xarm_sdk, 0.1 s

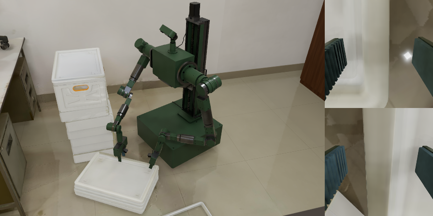R 528 -34 109, 1 0 -100, 80 60 0, 60. L 378 164 110, 16 -23 -96, -80 -60 1, 59. Base. Head -9 49. Camera 1205 1452 1666, -48 -67 -56, -81 58 0
right.set_servo_cartesian([527.8, -33.7, 108.6, 179.9, 0.4, 126.8])
right.set_gripper_position(593)
left.set_servo_cartesian([378.0, 164.2, 110.2, 179.6, -16.0, -53.3])
left.set_gripper_position(579)
base.move(0.0, 0.0, 0.0)
head.move(-8.5, 48.7)

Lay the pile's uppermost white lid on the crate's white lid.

right.set_servo_cartesian([527.5, -33.8, 106.1, 179.9, 0.4, 126.8])
right.set_gripper_position(579)
left.set_servo_cartesian([377.9, 164.2, 108.3, 179.6, -16.0, -53.2])
left.set_gripper_position(574)
head.move(-8.5, 48.6)
